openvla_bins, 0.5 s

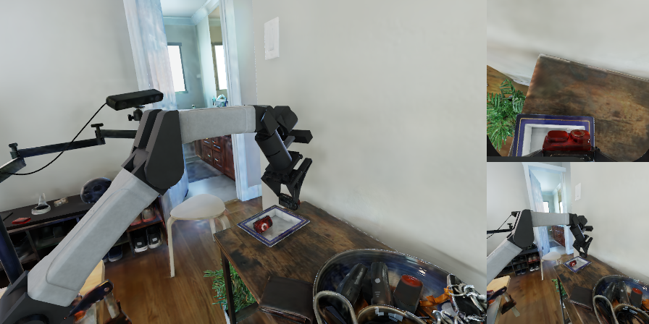R 120 95 664, 48 69 54, 64 14 -75, 60. Camera 410, -8 -95 -31

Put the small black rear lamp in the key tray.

120 150 149 124 127 132 64
